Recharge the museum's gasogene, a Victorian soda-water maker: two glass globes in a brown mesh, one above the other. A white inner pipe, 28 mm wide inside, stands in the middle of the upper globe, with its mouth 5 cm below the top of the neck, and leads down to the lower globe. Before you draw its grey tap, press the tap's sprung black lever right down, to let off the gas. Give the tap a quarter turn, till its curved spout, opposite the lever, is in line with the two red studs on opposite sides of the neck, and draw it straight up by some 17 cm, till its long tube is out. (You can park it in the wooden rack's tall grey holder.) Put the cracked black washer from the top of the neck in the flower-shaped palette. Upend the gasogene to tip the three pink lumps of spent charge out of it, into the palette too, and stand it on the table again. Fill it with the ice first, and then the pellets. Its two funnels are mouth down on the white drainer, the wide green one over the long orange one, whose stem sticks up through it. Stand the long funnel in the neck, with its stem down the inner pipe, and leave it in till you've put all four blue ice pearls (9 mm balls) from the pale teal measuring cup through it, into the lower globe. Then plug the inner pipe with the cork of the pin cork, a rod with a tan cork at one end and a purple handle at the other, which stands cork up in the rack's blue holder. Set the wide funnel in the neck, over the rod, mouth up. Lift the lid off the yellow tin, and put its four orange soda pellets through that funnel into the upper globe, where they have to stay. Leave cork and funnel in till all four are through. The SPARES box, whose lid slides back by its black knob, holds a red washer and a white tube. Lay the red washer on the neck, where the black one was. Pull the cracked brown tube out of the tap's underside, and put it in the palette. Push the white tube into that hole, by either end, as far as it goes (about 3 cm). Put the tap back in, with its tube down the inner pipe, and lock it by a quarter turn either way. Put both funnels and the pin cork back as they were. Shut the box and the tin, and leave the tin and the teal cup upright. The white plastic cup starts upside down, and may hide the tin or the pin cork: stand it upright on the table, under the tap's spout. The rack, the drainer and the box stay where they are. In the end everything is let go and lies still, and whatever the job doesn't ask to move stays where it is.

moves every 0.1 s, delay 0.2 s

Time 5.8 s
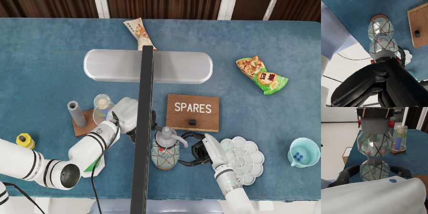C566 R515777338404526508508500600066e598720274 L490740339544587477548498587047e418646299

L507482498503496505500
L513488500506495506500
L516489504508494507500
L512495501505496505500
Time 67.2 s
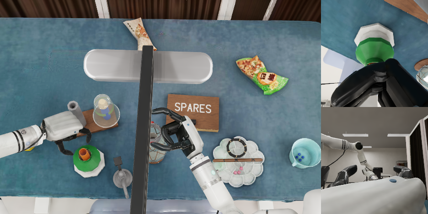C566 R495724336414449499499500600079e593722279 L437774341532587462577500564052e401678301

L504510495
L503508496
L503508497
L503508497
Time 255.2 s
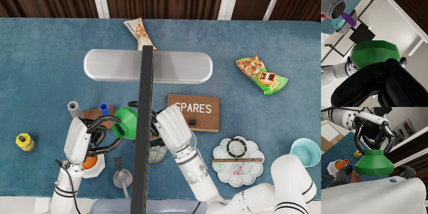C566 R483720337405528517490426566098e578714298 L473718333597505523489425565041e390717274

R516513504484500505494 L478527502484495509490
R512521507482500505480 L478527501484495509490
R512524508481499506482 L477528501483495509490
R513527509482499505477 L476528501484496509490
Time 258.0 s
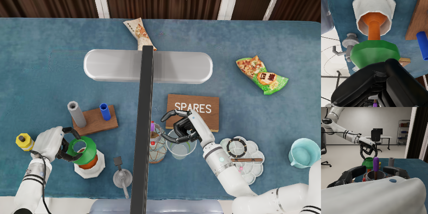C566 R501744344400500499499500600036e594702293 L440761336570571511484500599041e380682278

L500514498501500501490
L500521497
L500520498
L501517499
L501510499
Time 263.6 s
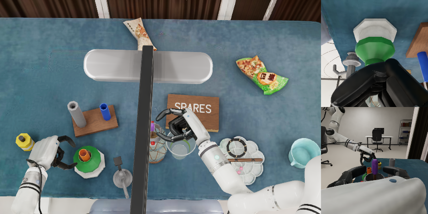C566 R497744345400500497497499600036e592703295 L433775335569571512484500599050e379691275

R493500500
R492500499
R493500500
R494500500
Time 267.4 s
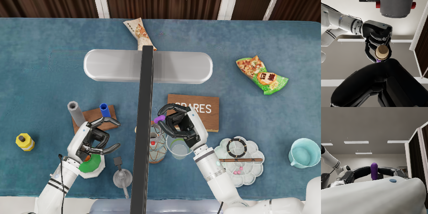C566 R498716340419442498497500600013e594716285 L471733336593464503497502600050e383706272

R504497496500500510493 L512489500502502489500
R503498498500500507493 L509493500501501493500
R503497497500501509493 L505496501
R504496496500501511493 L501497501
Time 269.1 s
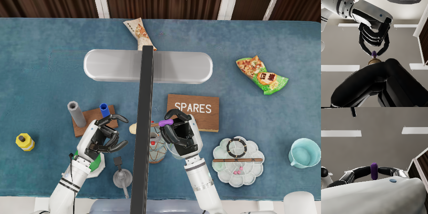C566 R502712336450413500499500600013e584730280 L476729336587450501499500600050e387712274

L509496500500502500500
L512495500
L515493500
L511494499499501499461
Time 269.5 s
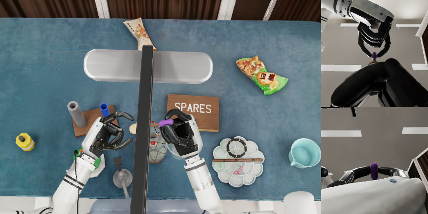C566 R503712336450413500499500600013e584730280 L480727337587450499501499600050e388713276

L504498499499501499461
L501501499500500500489
L501501499500500500491
L501501499500500500491
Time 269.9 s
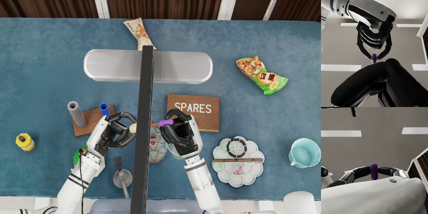C566 R503712336450413500499500600013e584730280 L483725337586450498501499600025e389713277

L500501499500500500491
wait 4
R500500500500500500526
R500500500500500500526
R500500500500500500513
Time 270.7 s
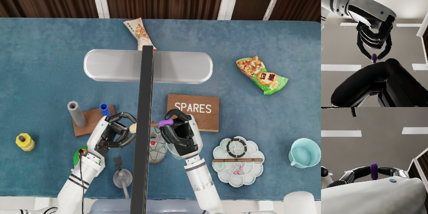C566 R503712336450413500498500600014e584730280 L483725336586450499501499600025e390713277

hold
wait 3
R508513500
R515526501
R512523500
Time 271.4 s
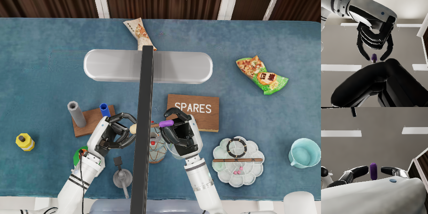C566 R503713336450413499498500600026e584730279 L484725336586450498501499600025e390713277

R506514499500501492500 L496503506502500508490
R505512501500502485500 L492505512505500516490
R509515505499503482500 L488504515506499519490
R509517507499503482500 L489505514505499519490
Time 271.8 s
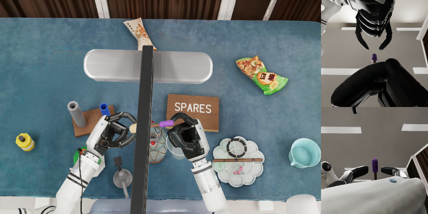C566 R507721336444417500500500600026e586729278 L483726338590457498501497600025e388711278

R509519509499503482500 L490505513504500518490
R509520511499504481500 L490504513504500518490
R510522512499504481500 L489504513504499519490
R511523514499503482500 L489504513504499519490
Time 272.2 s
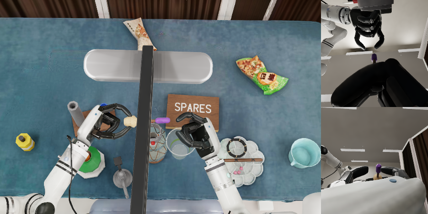C566 R511728339424436504505500600026e594722278 L478729344598483497502490599025e385700281

R511524515499503481500 L490504514503499518490
R510524515499503481500 L490505514503499519490
R510524516499503482500 L490504513503499519490
R510524517500503482500 L489504513503499518490
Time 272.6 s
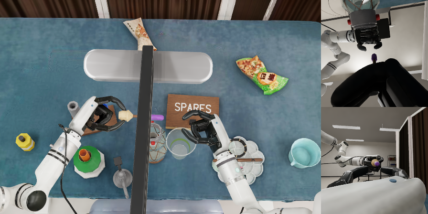C566 R515738345409460509510500599026e599716279 L474732349599511498503485599025e384689284

R511524517500503481500 L489505514502500518490
R512525518499503481500 L489506514501499519490
R512525517499503482500 L489504514502499519490
R511526516500503482500 L490504513501499518490
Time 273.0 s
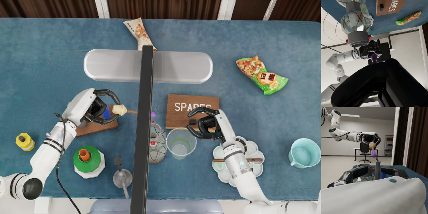C566 R520749351402486514514497599026e600711281 L469735355593537501506482598025e386678288

R510526516500504482500 L489505514501500519490
R510526515499504482500 L490505515501500519490
R509525513499503482500 L489505516501499519490
R508525513499503482500 L489505515500499518490
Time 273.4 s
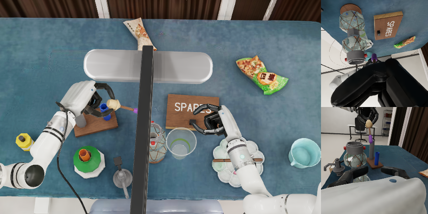C566 R525760358403514519518493598026e599709285 L465738361579562503510482598025e392668292

R507526511499504482500 L489504515500500518490
R506526510499504483500 L489504516500500519490
R505524508500503483500 L490505516500501519490
R504523507500503482500 L491505515500501519490
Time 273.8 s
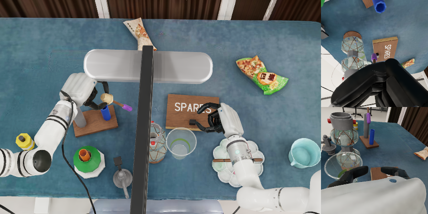C566 R528770363412541523520489597026e595709289 L459741367558581504514485598025e400659296

R502522506499504482500 L492506514499501519490
R501520505499504484500 L495505512499501516490
R499512503500502491500 L498503507499501510490
R499509502500502491500 L498504505499501509490
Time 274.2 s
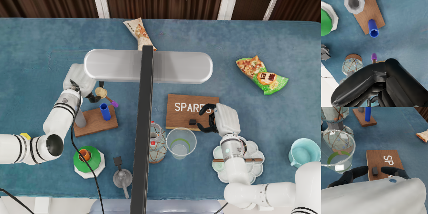C566 R530780366427563526521484596026e588712293 L455744373534594503519490598025e410653300

R500511502500502489500 L497505505499501511490
R497509502500502491500 L499504505499501510490
R499507502500501493500 L500503504500501507490
R498505502500501494500 L500503503500501507490
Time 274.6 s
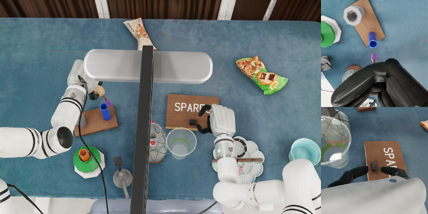C566 R531785367438574528521481596026e583714296 L453745376519598502521494598025e418651302

R498506502500502492500 L499503502499501508490
R496505501500502492500 L501502502499501508490
R496505501500502493500 L501503502499501508490
R498505501500501494500 L501503501499501507490
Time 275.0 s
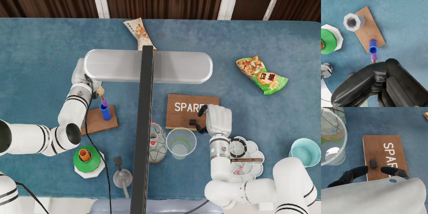C566 R530787368448580529520479596026e578716297 L453747377508600501523498597025e423651303

R498503500 L501502500500501503490
hold
hold
hold
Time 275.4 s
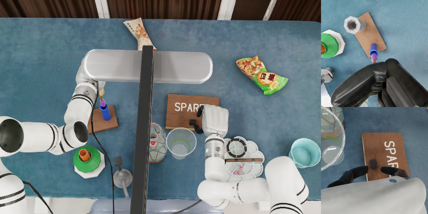C566 R530788368453583530520477595027e574717298 L453748377501600500524500597025e428650304

hold
L500510499
L499520498501500498490
L499531497
L498533499
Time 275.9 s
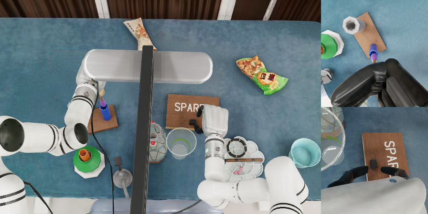C566 R529788368454584530520477595027e574717298 L453750377502600501524499597025e428653305

L501523499
L500518500
L500518500
L500519499
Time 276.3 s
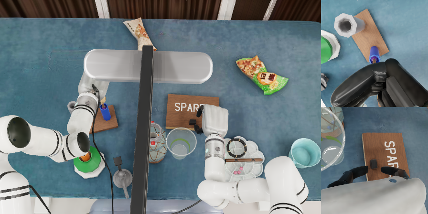C566 R529788368454584530520477595027e574717298 L453761377503600501524498597025e427662309

L500515500
L500510500
L500508500
L500507500
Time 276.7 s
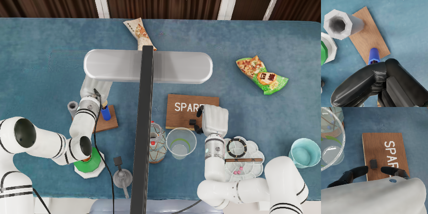C566 R529788368454584530520477595027e574717298 L453767376503600501524499597025e427668310

L499508500
L499508500
L499508500
L499507500
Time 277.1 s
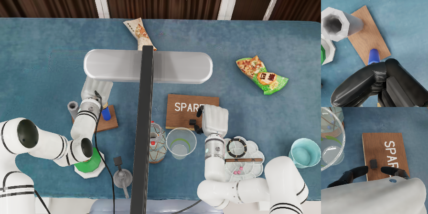C566 R529788368454584529520477595027e574717298 L453770376503600501524498597025e427670311

L499504500
hold
hold
hold
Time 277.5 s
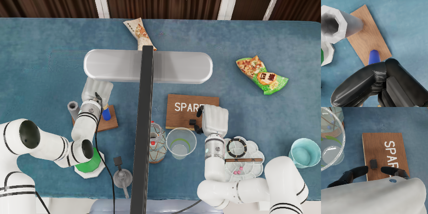C566 R529788368454584529520477595027e574717298 L453772376503600501524499597025e427672311

L500500500500500500527
L500500500500500500527
L500500500500500500513
L500500500500500500505
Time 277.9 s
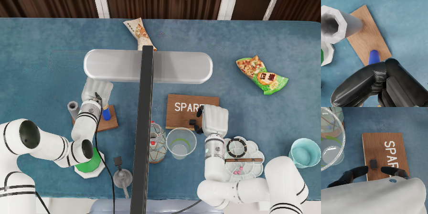C566 R529788368454584529520477595027e574717298 L453772376503600501524499597033e427672311

hold
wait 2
L499483500
L499465500
L500470503
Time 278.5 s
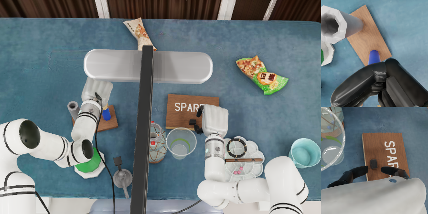C566 R529788368454584529520477595027e574717298 L453771376503600500524499597040e427671311

L501488502
hold
hold
hold
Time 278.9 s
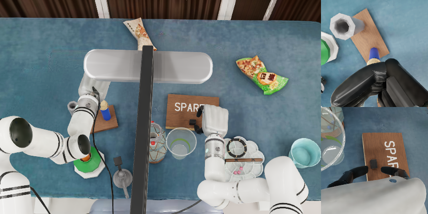C566 R529789368454584529520477595027e574717298 L452763376503600501524498597040e426665309

R497504502
R494508503
R492509502
R494506502
R496505502
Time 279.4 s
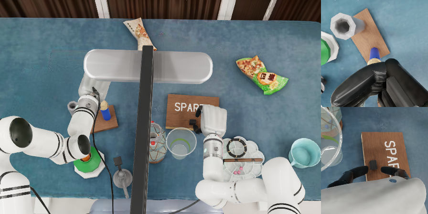C566 R528791369454584530520477595027e572719298 L452764376503600501524499597040e426664309

R496505502
R495505502
R495504502
R495504502
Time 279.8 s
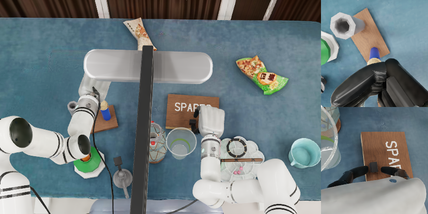C566 R527793369454584530520477595027e570720298 L452763376503600501524498597040e426664309

R497502501
R498500501500500501479
R499499501500500501479
R499499500500500500493
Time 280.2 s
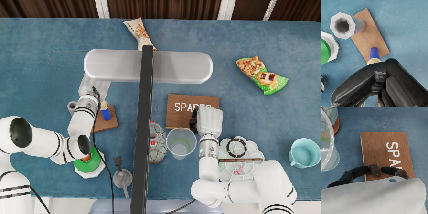C566 R526795370454584529520478595024e569722297 L452763376503600501524498597040e426664309

hold
hold
hold
hold
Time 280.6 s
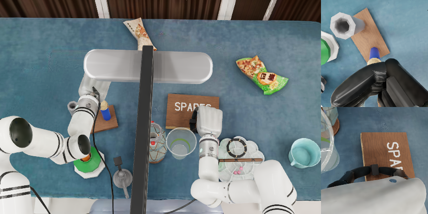C566 R526795370454584529520478595015e568721297 L452763376503600501524498597040e426664309

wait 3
R500500515
R501500529
R501500535
R501500534
R501500531
R501500526
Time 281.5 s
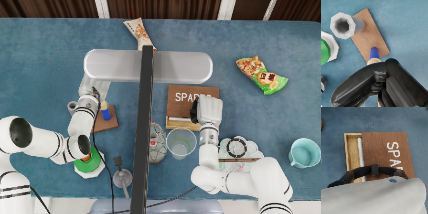C566 R527795381454584529520478595015e566720299 L452763376503600501524498597040e426664309

R500500521
R500500512
R500499510
R500499511
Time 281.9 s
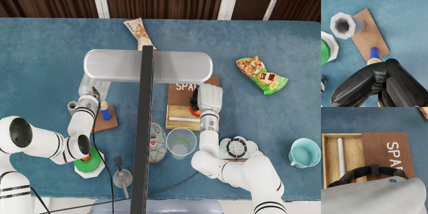C566 R527795391454584529520478595015e561720300 L452763376503600501524498597040e426664309

R500500511
R500500509
R500499507
R500499507
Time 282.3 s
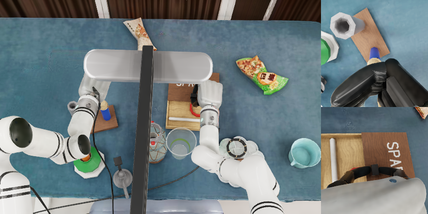C566 R528795395454584529520478595015e559720300 L452763376503600501524498597040e426664309

R500499507
R500499507
R500499506
R500499504
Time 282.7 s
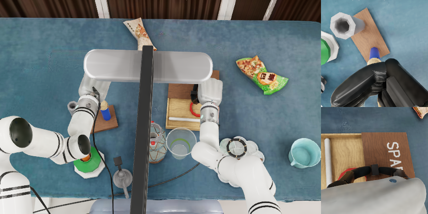C566 R528795397454584529520478595015e557721300 L452763376503600501524498597040e426664309

R500499502
hold
hold
R500499501500500500522
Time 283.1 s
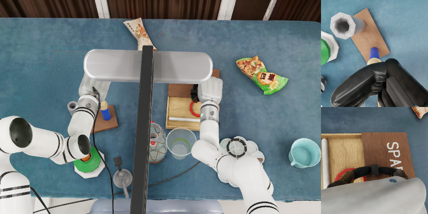C566 R528795398454584529520478595015e555721300 L452763376503600501524498597040e426664309

R500499501500500500522
R500500500500500500510
R502501500
R502501500
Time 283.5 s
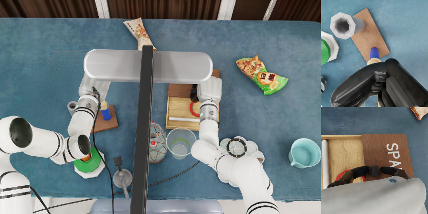C566 R527794398454584529520478595024e555721300 L452763376503600501524498597040e426664309

hold
R508489495
R514476491
R517477494503497494500
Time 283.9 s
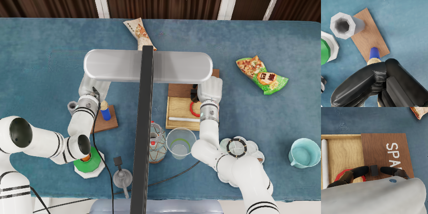C566 R528794398454584529519478596024e557720301 L452763376503600501524498597040e426664309

R512488494505491488500
R504497489504487486506
R505497488504488485506
R504499488504488485512
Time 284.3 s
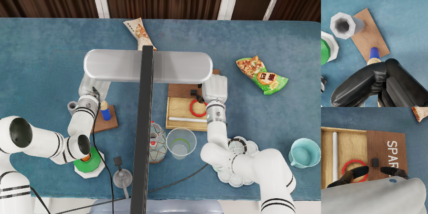C566 R532787394461588528508473596025e567714303 L452763376503600501524498597040e426664309

R502500488504487486511
R501500489504487486514
R499500490504487485511
R497500492504487485515
